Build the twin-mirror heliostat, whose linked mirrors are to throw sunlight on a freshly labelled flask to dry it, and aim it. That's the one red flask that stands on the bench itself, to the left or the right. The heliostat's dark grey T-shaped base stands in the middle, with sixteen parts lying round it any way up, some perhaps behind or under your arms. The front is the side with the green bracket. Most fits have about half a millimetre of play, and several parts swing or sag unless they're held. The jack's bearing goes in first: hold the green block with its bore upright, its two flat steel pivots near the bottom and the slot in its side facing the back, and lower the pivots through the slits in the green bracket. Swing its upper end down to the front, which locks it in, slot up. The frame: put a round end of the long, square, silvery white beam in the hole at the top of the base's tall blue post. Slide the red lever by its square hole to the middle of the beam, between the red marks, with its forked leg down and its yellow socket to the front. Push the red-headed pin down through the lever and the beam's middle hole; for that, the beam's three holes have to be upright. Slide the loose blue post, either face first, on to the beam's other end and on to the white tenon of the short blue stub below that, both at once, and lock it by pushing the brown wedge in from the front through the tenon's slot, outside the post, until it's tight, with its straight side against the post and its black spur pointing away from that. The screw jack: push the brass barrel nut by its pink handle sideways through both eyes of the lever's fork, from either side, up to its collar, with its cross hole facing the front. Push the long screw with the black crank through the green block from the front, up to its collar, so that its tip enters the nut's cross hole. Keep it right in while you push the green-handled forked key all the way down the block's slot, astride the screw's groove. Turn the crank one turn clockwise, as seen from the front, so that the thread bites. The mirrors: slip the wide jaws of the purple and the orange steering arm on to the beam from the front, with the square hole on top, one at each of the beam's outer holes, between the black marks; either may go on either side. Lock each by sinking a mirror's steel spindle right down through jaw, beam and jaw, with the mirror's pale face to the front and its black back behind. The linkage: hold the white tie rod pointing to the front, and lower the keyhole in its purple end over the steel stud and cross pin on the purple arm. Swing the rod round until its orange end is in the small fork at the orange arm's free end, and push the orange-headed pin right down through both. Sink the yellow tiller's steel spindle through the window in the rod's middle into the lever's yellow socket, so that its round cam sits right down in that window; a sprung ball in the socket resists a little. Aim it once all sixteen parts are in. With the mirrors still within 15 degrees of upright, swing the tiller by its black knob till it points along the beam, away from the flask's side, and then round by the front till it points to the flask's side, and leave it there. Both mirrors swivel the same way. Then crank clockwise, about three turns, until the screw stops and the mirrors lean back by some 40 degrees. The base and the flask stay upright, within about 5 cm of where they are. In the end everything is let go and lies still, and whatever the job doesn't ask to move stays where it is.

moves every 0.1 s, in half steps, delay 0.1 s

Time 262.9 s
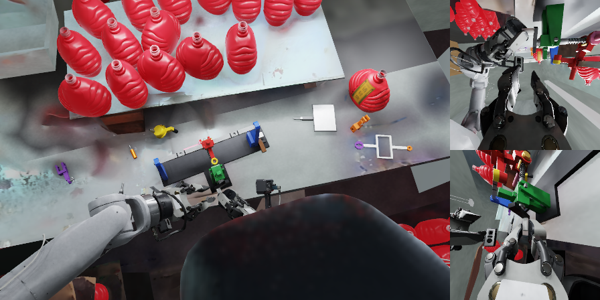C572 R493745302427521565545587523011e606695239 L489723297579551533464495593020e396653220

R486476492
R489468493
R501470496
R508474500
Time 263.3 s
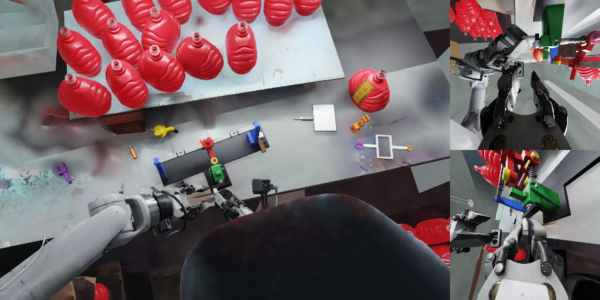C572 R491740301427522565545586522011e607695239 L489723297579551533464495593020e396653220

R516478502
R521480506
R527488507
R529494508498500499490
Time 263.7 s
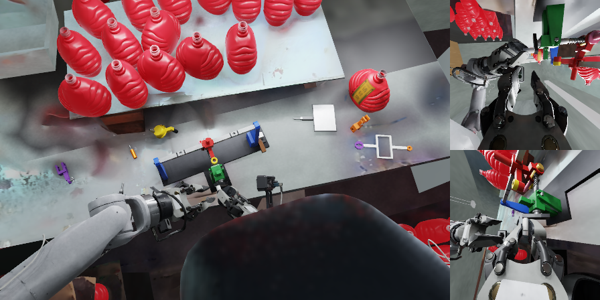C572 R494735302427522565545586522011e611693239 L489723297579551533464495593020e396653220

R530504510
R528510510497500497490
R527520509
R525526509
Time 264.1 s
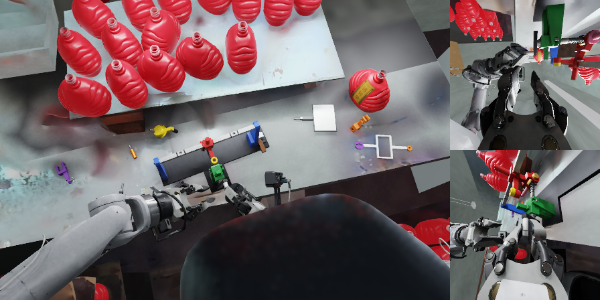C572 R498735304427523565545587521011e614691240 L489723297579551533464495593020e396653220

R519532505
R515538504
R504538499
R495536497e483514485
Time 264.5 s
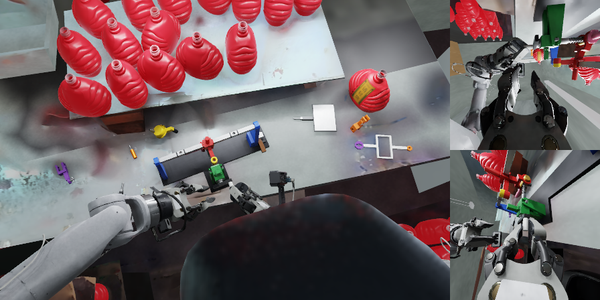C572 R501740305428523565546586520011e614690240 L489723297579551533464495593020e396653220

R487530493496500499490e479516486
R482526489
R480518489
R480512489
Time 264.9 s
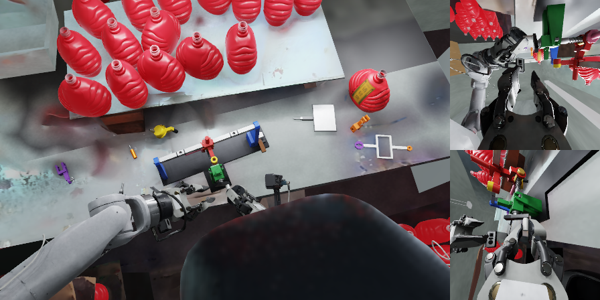C572 R499745304428524565546587519011e611693238 L489723297579551533464495593020e396653220

R482508491
R487506493
R489502493
R487498493
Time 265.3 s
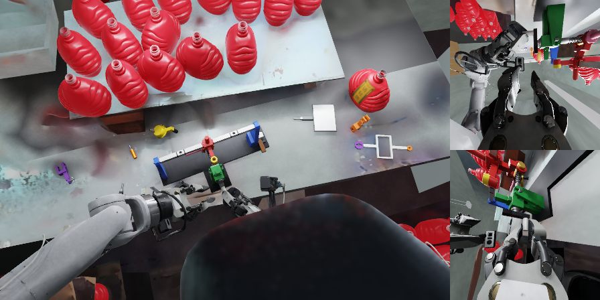C572 R496746303428524565546587519011e608694238 L489723297579551533464495593020e396653220

R486496492
R484496490
R487496493
R493498494
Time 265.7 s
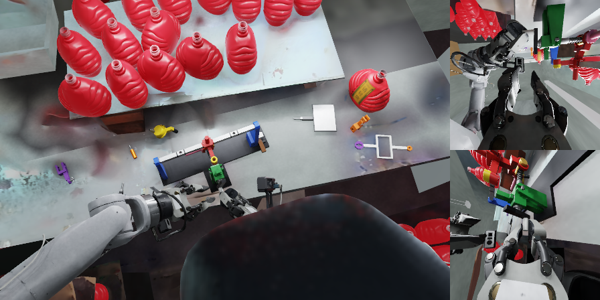C572 R494745302428525565547586519011e607695237 L489723297579551533464495593020e396653220

R497500495
R497500495
R497500495
R497500495
R497500495
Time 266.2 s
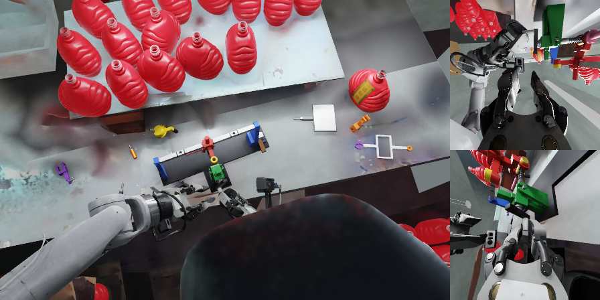C572 R494745302428525565547587519011e607695237 L489723297579551533464495593020e396653220

R499502498
R499502498
hold
hold
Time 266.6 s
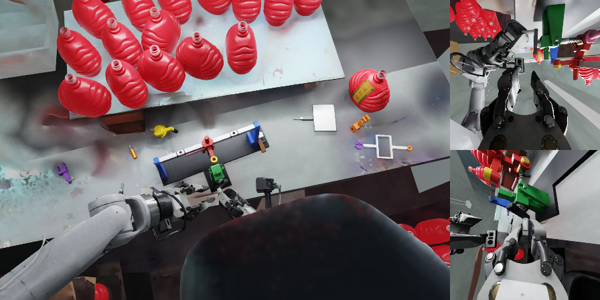C572 R494745302428525565546587519011e607695237 L489723297579551533464495593020e396653220

hold
hold
R501502498498498499518 L471502507503510511524
R501502498498498499518 L441504511507520520524
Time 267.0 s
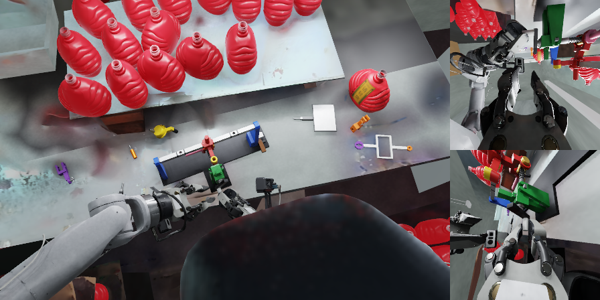C572 R493745302428525564546587519012e607695237 L489724296579552532466494594024e396653220

R502500501500500500515 L447500519506510516515
R515494490 L450500518506510516500
R529490477 L441504511507520520500
R525496476 L443500518508514517500
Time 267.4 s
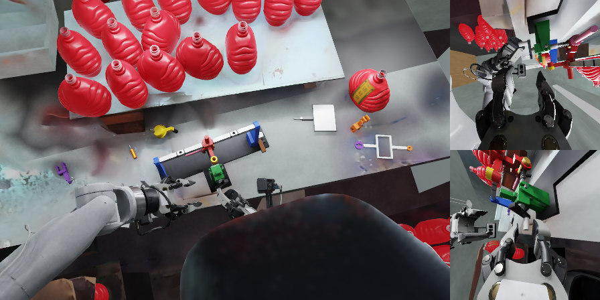C572 R495744301427524564546587519028e609694237 L479725298576561525479487597043e395649221

R525484478 L444502516508514517500
R527466476 L435506512507520522500
R524472479 L444502516506512518500
R513490491 L448502517508512517500
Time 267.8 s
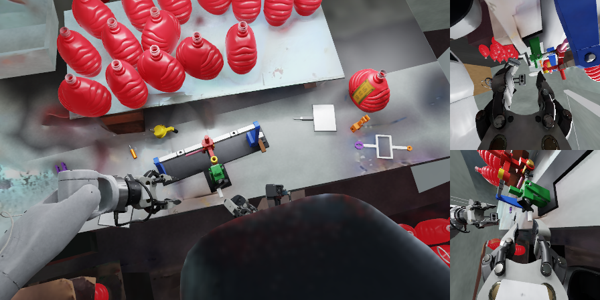C572 R499739296427524564546587519028e614691235 L466726300569570519493480598043e395646223

R507500498 L437508512507520520500
R504502501 L446504515506514518500
R504502501 L448502517508514519500
L439508513507520520500e502470523
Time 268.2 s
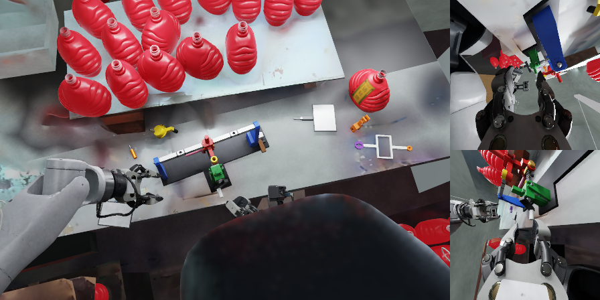C572 R500738295427524564546587519028e616690235 L455727302561577515508475596043e395643225

L446506515506514516500e503470521
L445506514508514519500
L436510514508520523500
L448506515506514518500
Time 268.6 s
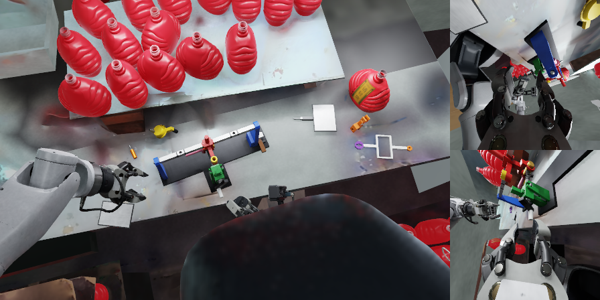C572 R501739295427525564546587519028e616690235 L444729304552585512524472593043e395638228

L448508515506514518500
L438512515507520520500
L447508513506514518500e507478520
L447510513506514518500e508478519
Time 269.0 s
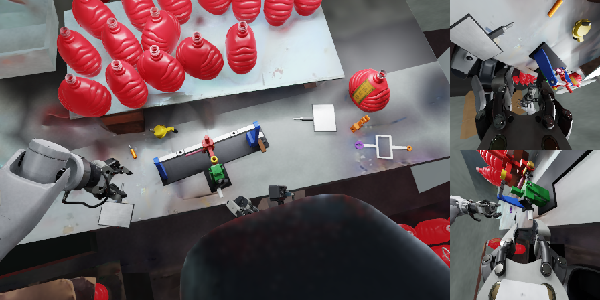C572 R501739295427525564546587519028e616690235 L432731306541590510539472588043e396636231

L436514514508520523500
L445512512506514518500
L449512511506514516500
L438516515507520520500
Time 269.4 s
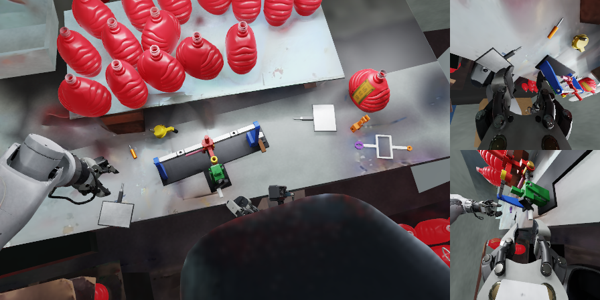C572 R501739295427525564546587519028e616690235 L421734309530595511552474581043e398633234

L446512510506516518500
L447512513506514518500
L438518515507518522500
L447514511506514518500
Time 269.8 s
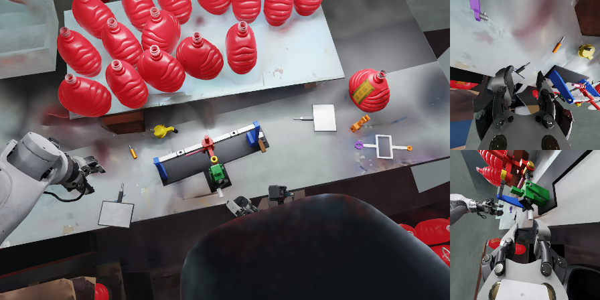C572 R501739295427525564546587519028e616690235 L410738311518598512566479572043e399633237

L447516511506516518500
L436520514508518523500
L446518510506514518500
L448520507504514516500
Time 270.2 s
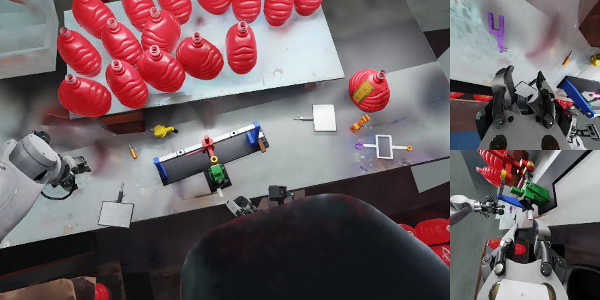C572 R501739295427525564546587519028e616690235 L398741313506599516577485563043e401633239

L446520510506516518500
L448520509506514518500
L472512505503508511500
L476510504502506509500
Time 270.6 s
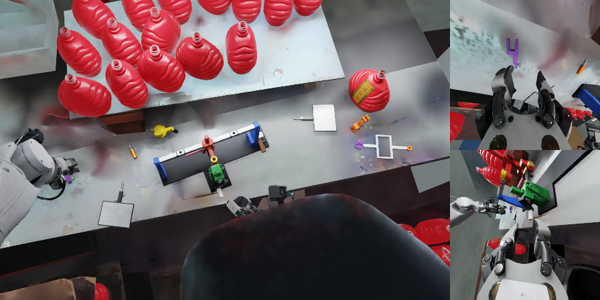C572 R501739295427525564546587519028e616690235 L389745315497598520584492554043e402636240

L474510505504508509500
L474510505504508509500e501516498
L479508503502506507500
L484506504501504504500
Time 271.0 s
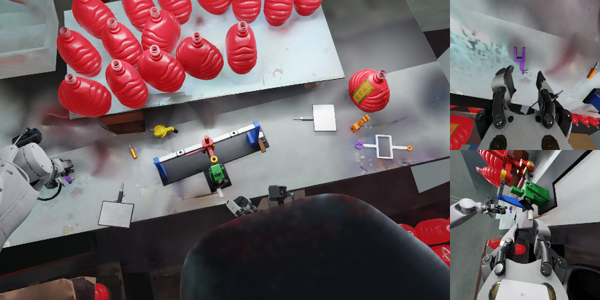C572 R501739295427525564546587519028e616690235 L384747316492597522587497549043e402637240

L482504504501502504500
L486504505501504504500
L486506505502504507500
L486506505502504507500
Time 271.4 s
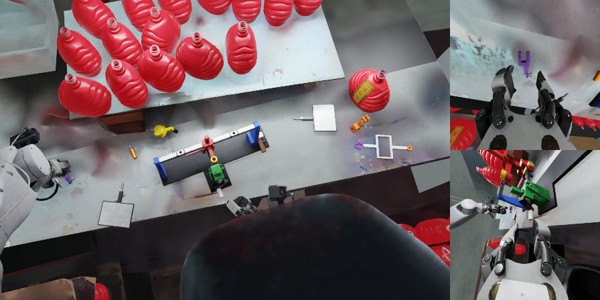C572 R501739295427525564546587519028e616690235 L381748317489597523589499546043e403639240

L491504502
L496500501
hold
hold
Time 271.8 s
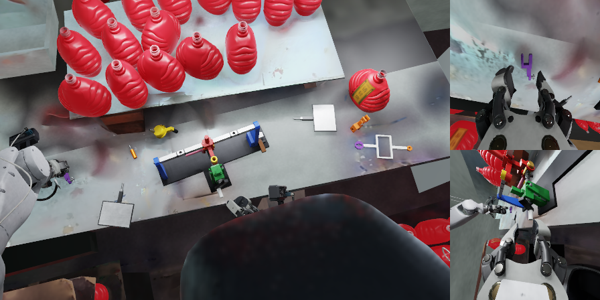C572 R501739295427525564546587519028e616690235 L379749317487596524589500545043e403640241

hold
L498512506
L498524508
L501526504
L499520504
L498516506
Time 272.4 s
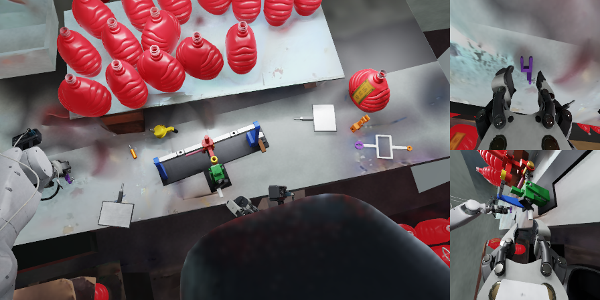C572 R501739295427525564546587519028e616690235 L379752318487596524590501545043e406643242

L498514506502500499500
L501510502
L499510502
L500512506
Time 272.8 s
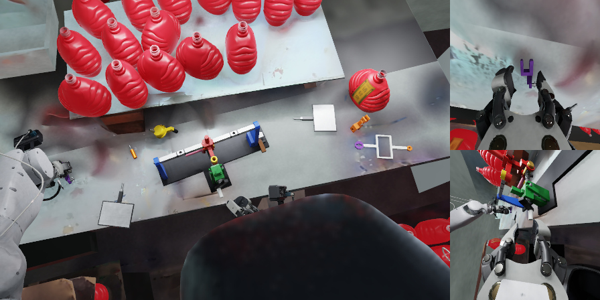C572 R501739295427525564546587519028e616690235 L378755318488596525590500544043e407646243

L500514506
L499508502500498500460
L500502500500498500460
L501500502501500498470
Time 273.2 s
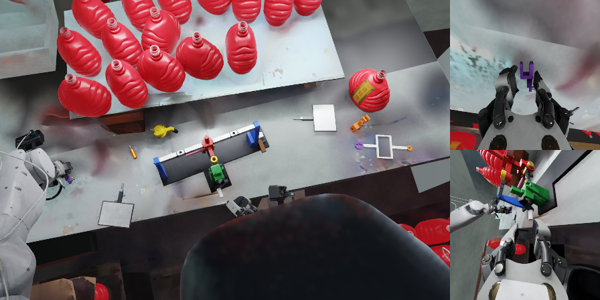C572 R501739295427525564546587519028e616690235 L378757319487596525590500545028e409648244

L501500502501500498476
L500500500500498500476
L502500501500500500476
hold
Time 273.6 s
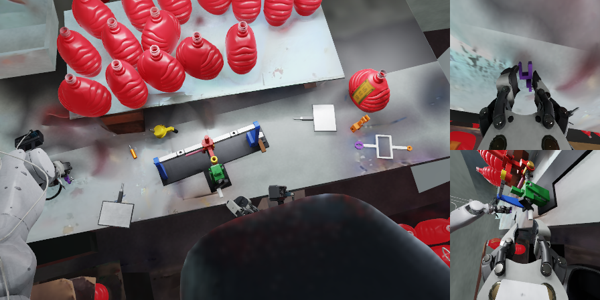C572 R501739295427525564546587519028e616690235 L378757319487596525589500545025e409648244

hold
hold
hold
R514496487500500500508 L509472498501498496490
R527490476500500500508 L520444495502498492490
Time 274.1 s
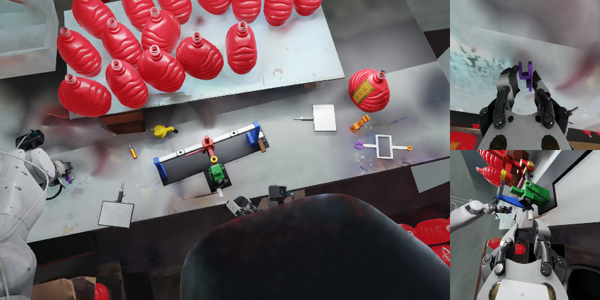C572 R501738295427525564546587519029e617690234 L379756319488596525589499545025e408647244

R522494479500500500505 L514450502503500495490
R522492479 L533464498505500489490
R529488475 L556470490505498481490
R535488468 L565464490507498475490
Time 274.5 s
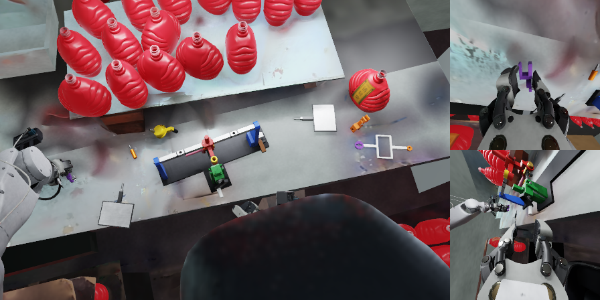C572 R506737291427525564546587519035e621687233 L385748317495596527589492546025e402639239

R523494477 L540476496504500485490
R509498490 L541476494504498485490
L556470490506498479490
L565466488506498477490
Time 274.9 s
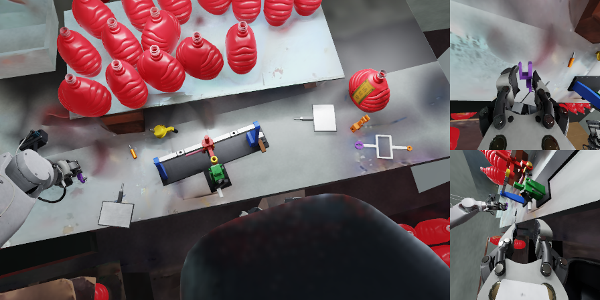C572 R510736287427525564546587519035e625683232 L395743316508595530586478546025e398635234

L541478494506498487490
L543476495506498485490e485500471
L556470490506498479490
L566468486506498477490
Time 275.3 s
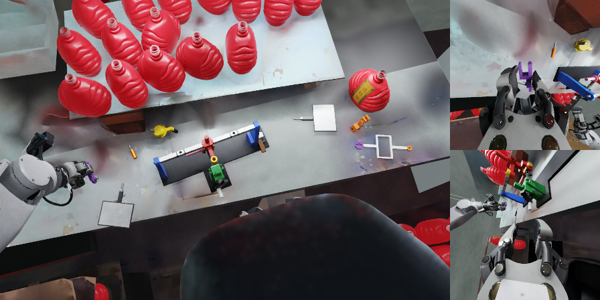C572 R510736287427525564546587519035e625683232 L406737314520592534582465546025e394634228

L542480490504498485490
L541478492504498485490
L556472490506498479490
L568468487506500477490
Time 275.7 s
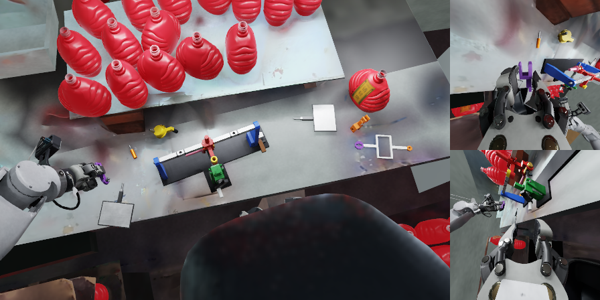C572 R510735287427525564546587519035e625683232 L416732312532587537575453546025e392633223

L542480490504500486490
L542478490504498485490
L556472490506496479490
L566468486506498477490
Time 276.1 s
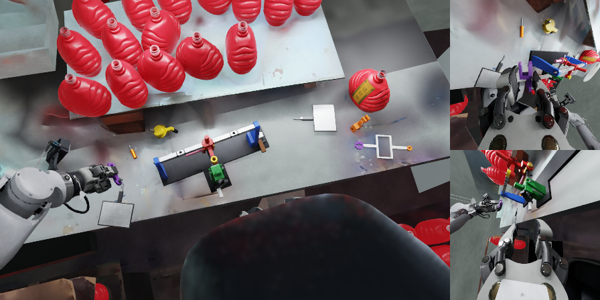C572 R510735287427525564546587519035e625683232 L427727310542581541568442545025e391633218

L542480490504500485490
L542480490504498485490
L555472488505498481490
L568468485506500477490
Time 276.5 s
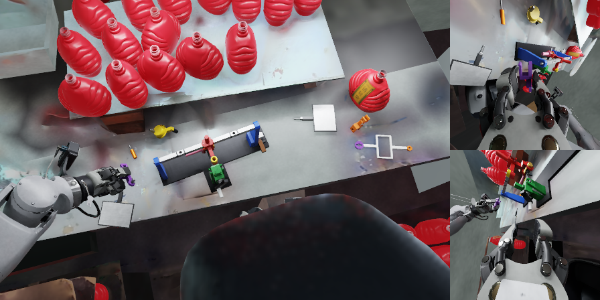C572 R510735287427525564546587519035e625683232 L437721308552573544559432544025e390633215

L542480490504498485490e498512483
L542480488502498484490e498514483
L555472488505498481490
L568468487506498477490
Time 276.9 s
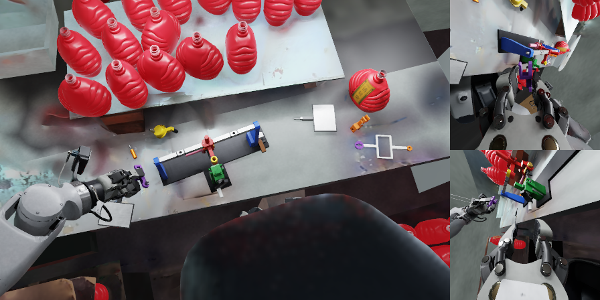C572 R510735287427525564546587519035e625683232 L447716306561564547549423542025e389635212

L542482490502498484490
L542482488502498484490
L554472490506498479490
L564470484506500479490
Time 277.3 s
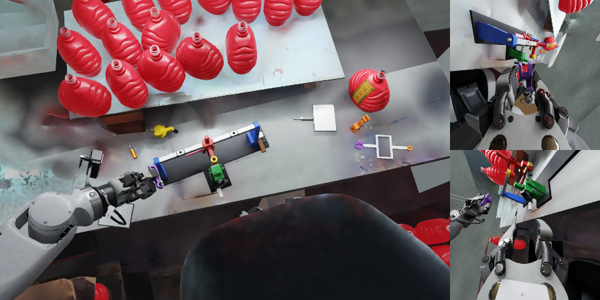C572 R510735287427525564546587519035e625683232 L458711305568553550537416540025e389636210

L542480488504500486490
L536482491503500488490
L533484494503498488490
L533484492501498488490
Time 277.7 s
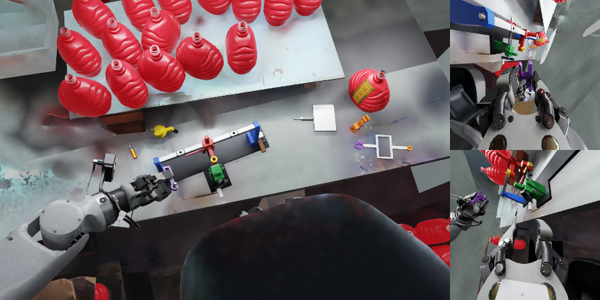C572 R510735287427525564546587519035e625683232 L466706303573544552527411537025e389637210

L529488493501500490490
L522490493502500492490
L518492494502500494490
L516492496502500494490
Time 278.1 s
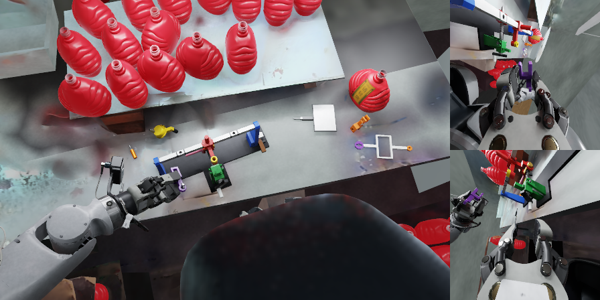C572 R510735287427525564546587519035e625683232 L471704302575539553521409536025e389638210

L515492498502500494490
L518494496502500494490
L518492496
L511496497
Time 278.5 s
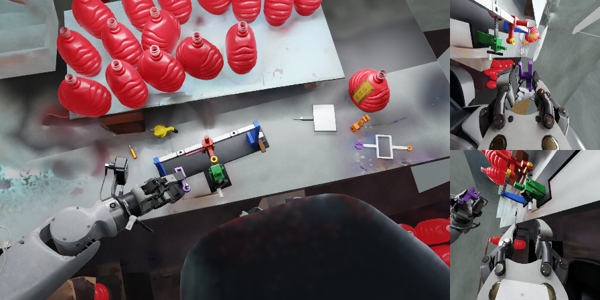C572 R510735287427525564546587519035e625683232 L474702301577535554518408535025e389639210

L504498499
hold
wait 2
R489472501495502505500
R478444505487504511500
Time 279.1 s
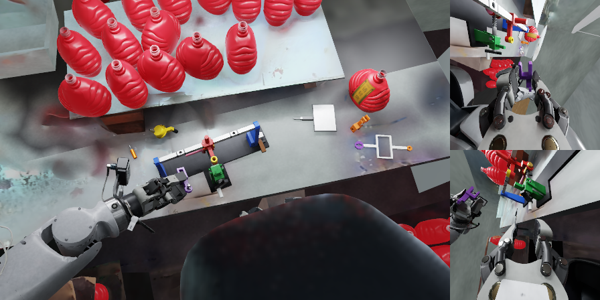C572 R510735287427525564546587518035e625683232 L475702301577535554518408535025e389639210

R467414508483502516500
R463402509481500518500
R456398509480488511500
R454398511482478504500
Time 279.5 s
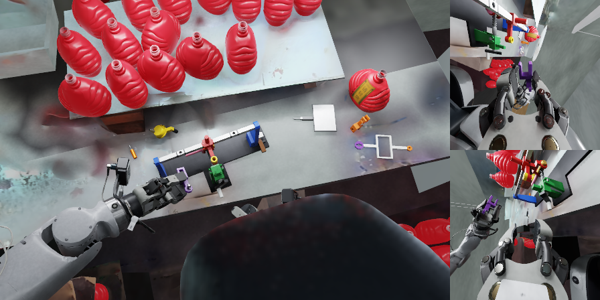C572 R503720287425527560538593505035e625683233 L475702301577535554518408535025e389639210

R459408516489474493500e492502539
R461422515495472486500e482508545
R467434516498476483500
R469440517503476480500
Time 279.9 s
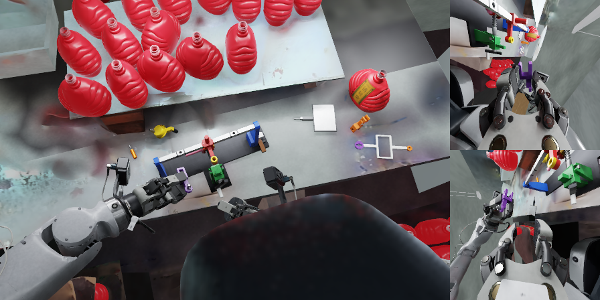C572 R495706288418540541545589503035e623683242 L475702301577535554518408535025e389639210

R469448515506478477500
R469454515507480475500
R469458508507482473500
R471460509509484473500
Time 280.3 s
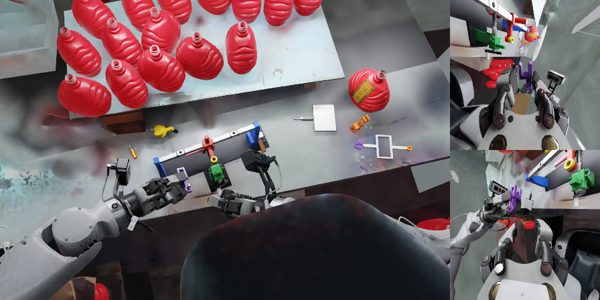C572 R490699289422555529560579512035e615682258 L475702301577535554518408535025e389639210

R473466509512486472500
R484478521517488461500e448304683
R487482526520490456500e422294655
R485482525522492454500e403296623
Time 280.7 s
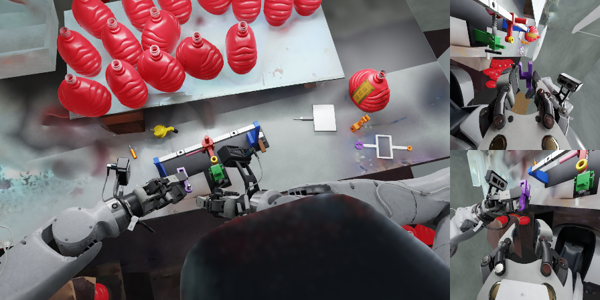C572 R485695287430567524571568519035e606664284 L475702301577535554518408535025e389639210

R491484525519494468500e424346575
R488482522519496474500e431380544
R488488513515498473500
R484488506512496478500
